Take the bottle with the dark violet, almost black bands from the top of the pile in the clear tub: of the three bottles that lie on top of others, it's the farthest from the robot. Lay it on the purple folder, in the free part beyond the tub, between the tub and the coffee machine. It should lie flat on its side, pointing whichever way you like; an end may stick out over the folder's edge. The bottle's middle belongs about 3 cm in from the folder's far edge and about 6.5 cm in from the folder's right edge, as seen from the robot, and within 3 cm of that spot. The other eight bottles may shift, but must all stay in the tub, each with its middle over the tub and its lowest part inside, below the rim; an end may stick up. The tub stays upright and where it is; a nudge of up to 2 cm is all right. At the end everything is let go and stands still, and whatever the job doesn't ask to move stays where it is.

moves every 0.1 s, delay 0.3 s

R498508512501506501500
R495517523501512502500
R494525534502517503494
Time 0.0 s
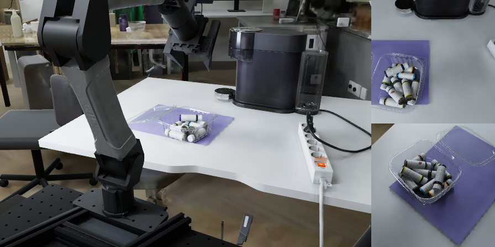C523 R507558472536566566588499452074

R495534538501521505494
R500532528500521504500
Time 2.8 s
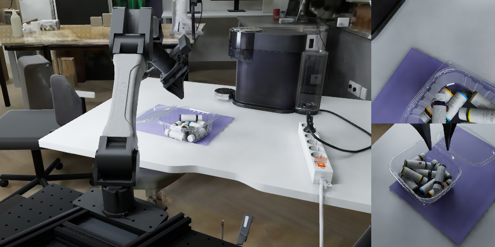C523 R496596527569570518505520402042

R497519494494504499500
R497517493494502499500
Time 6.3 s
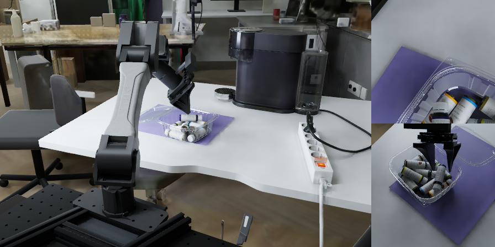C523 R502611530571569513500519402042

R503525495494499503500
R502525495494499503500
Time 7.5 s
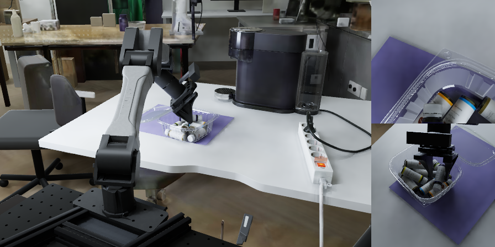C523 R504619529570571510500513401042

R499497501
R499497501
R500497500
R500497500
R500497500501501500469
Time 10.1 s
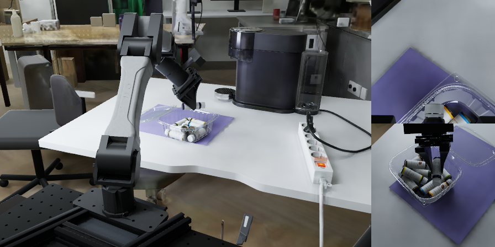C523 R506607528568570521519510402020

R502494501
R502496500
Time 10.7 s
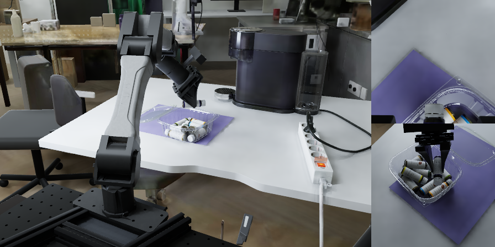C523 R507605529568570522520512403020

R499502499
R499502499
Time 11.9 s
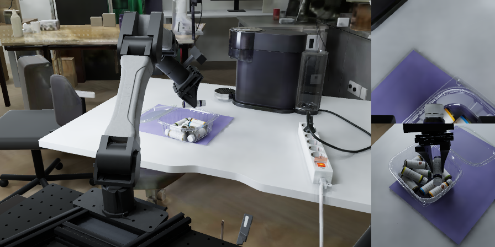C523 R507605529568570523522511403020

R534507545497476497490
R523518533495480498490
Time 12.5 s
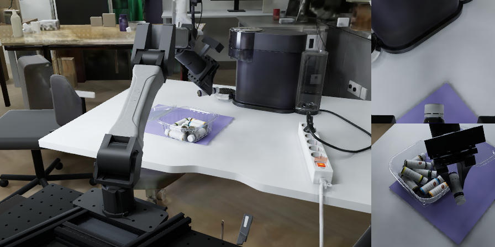C523 R520600543562567540545512411020

R512542515495478497490
R510538514496481497490
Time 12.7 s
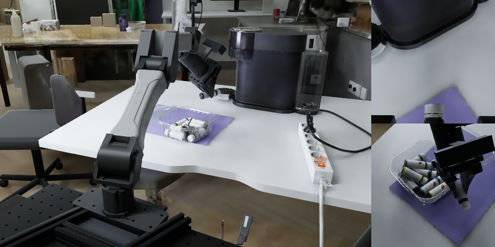C523 R522603547558568545554508417020

R506531513498485497490
R503531510498488497490
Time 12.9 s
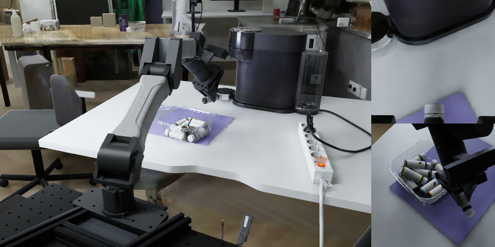C523 R524609549553569548563505423020

R502529509499490498490
R504528507499492498490
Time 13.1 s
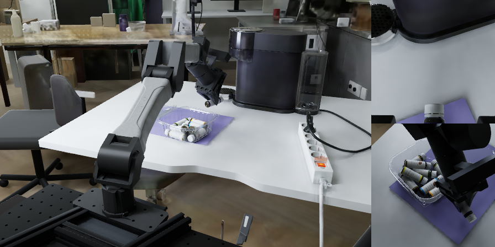C523 R526612550550569552569504428020

R505529505498494499490
R505529503498495499490
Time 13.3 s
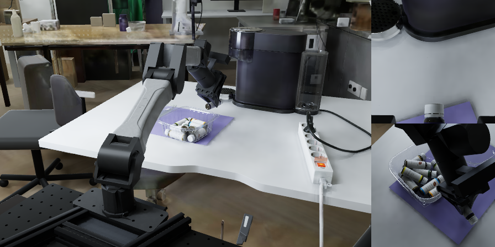C523 R526614551548569554573503432020

R505531501497496500490
R505529501498497500490
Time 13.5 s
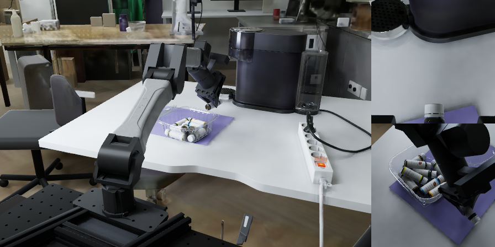C523 R526614553546568557576502435020

R505529502498497500490
R505528501498498499490
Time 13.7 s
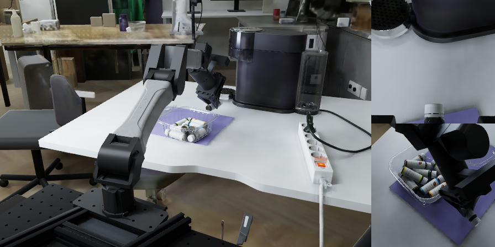C523 R527616553546568557577502436020

R504527500
R503524500
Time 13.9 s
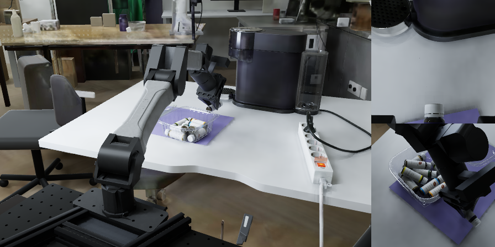C523 R527617553545568558578502437020

R503522500
R503522499
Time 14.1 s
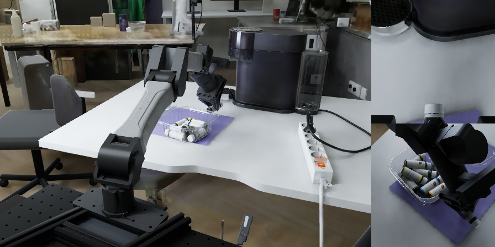C523 R527618553545568558578502438020

R503523499
R502521498
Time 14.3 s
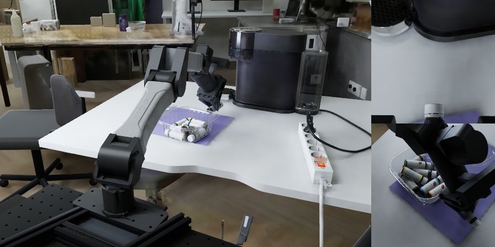C523 R527618554545568558578502438020

R502514498
R502502500
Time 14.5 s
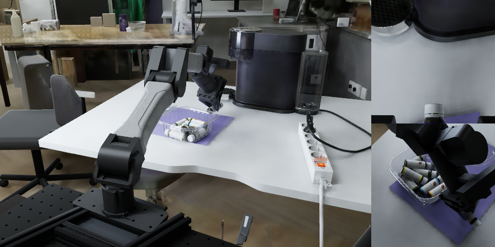C523 R527619554545568558579501438020

R502497501
R501497501
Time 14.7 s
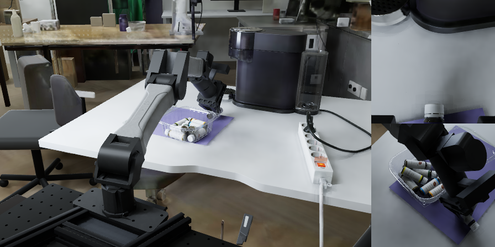C523 R527624553544569557579500438020

R500497502
R499497502
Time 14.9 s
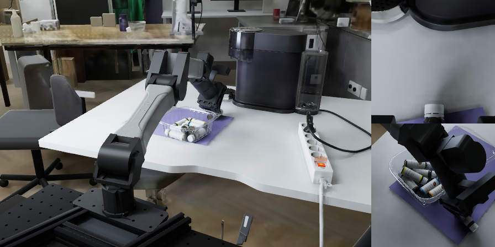C523 R528624553544569557579500438020

R499497502
R499497501
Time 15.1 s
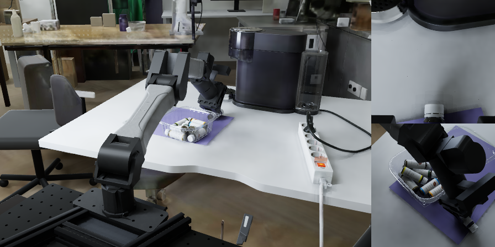C523 R528624553544569557579500438020

R499498501
R499498501
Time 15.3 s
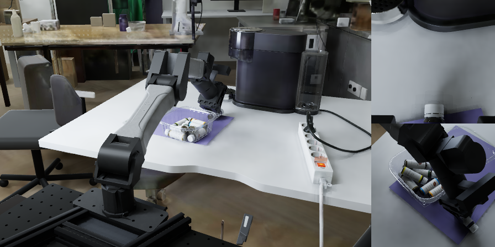C523 R528624553544569557579500438020

R499498501
hold
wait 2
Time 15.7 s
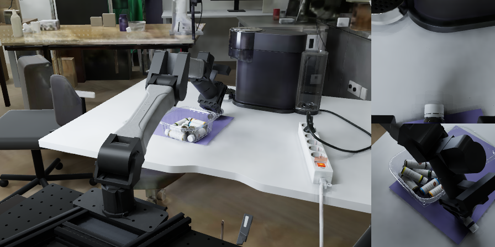C523 R528624553545569557579500438020

R499500500500499501519
R499500500500499501519
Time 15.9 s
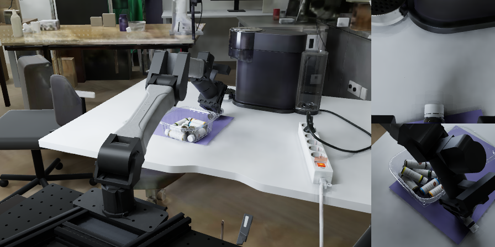C523 R528624553545569557579500438020

R499500500500500501516
hold
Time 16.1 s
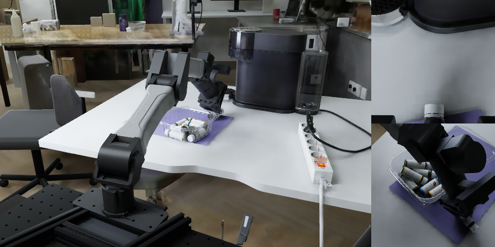C523 R528624553545569557579500438021

hold
R500503498
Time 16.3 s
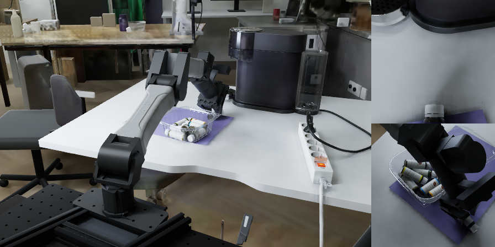C523 R528624554544569558579501439040

R499504497
R500504497
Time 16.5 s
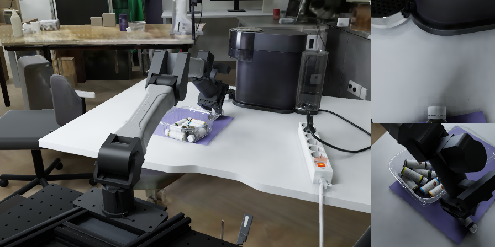C523 R528623554544568558579501439038

R499496496
R498488494498501500500
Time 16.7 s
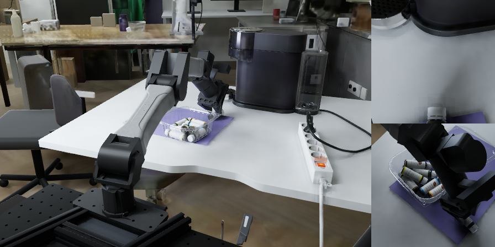C523 R528623554544568558579501439038

R495473489
R491457485
R486440479501501499537
R484424478504501498537
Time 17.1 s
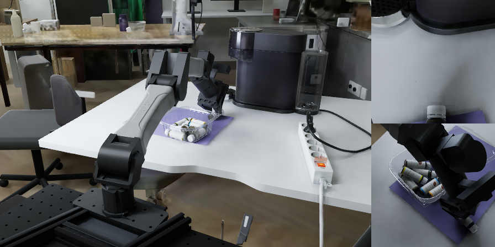C523 R528623553544569557579501439038

R483425481506501497524
R482434486507501497500
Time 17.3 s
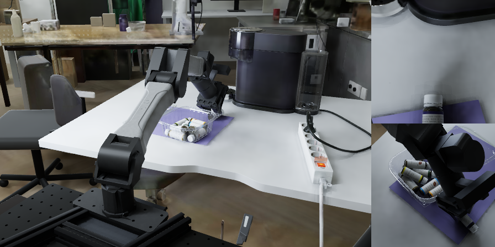C523 R527623550543573554579499439044

R487457493505501497500
R492478496503501498500
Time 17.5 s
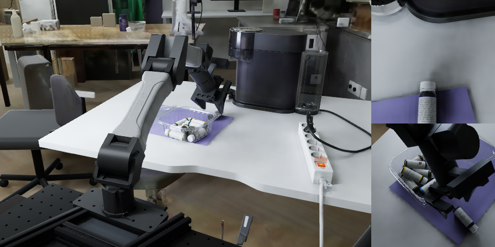C523 R525614545543573553579499438073

R496490498
R498493497
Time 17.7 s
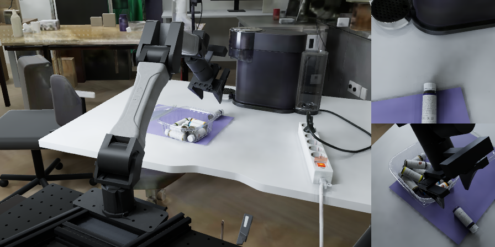C523 R522604543543571556579500439074

R499490498
R499488499
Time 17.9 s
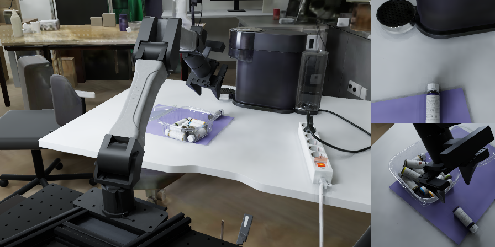C523 R521602543543570556579500439074

R499487500
R499485502503500498500
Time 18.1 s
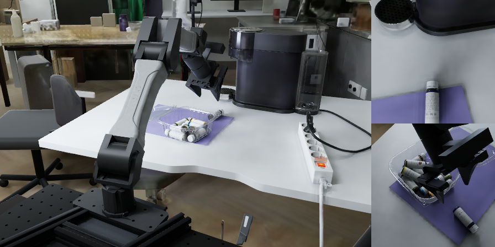C523 R521603542543571556579500439074

R499485503503500499500
R500490503
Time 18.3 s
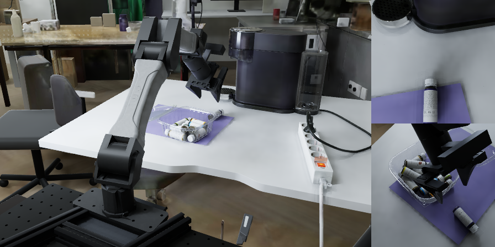C523 R521604541544571555578499438074

R500498501
R500503500
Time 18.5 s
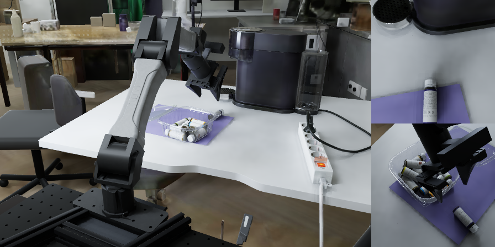C523 R521602542545570555578499438074

R500503500
R500503500
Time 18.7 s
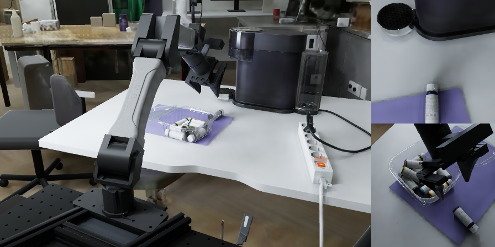C523 R521600542545569557578500438074

R500503500
R500503500
R500503500
R500503500
R500503500
R500503500
R500504500
R500505499
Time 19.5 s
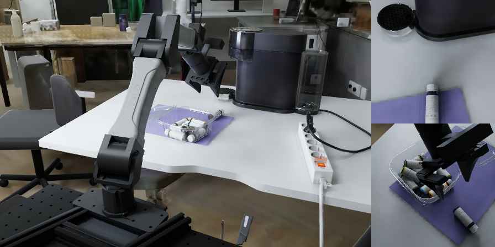C523 R521599542545569557578500438074

R500506499
R500507498
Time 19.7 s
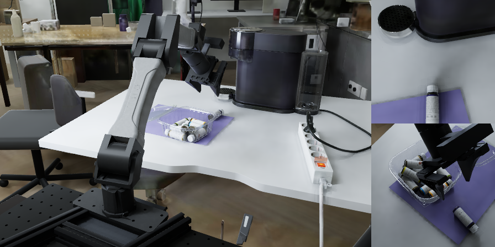C523 R521599543545568557578500438074

R500507498
R500507499
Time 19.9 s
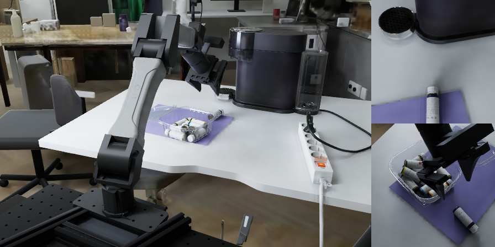C523 R521598543545568557578500438074

R500506499
R500505499
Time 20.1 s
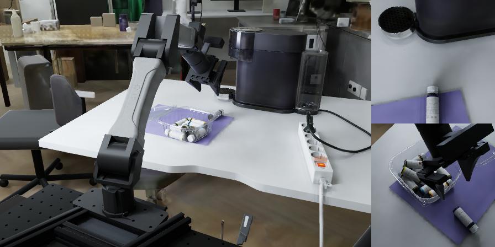C523 R521598543545568557578500438074

R500502499
hold
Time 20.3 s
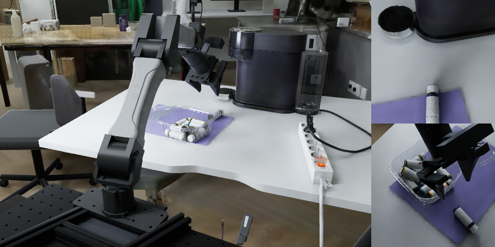C523 R521599543545569557578500438074

hold
hold
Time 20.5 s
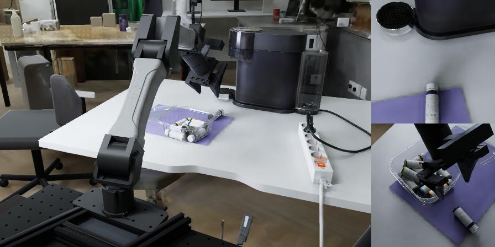C523 R521600542545570556578500438074

hold
hold
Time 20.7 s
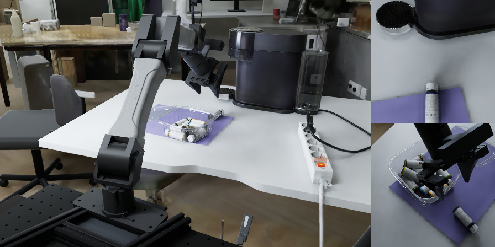C523 R521600542545570556578500438074

hold
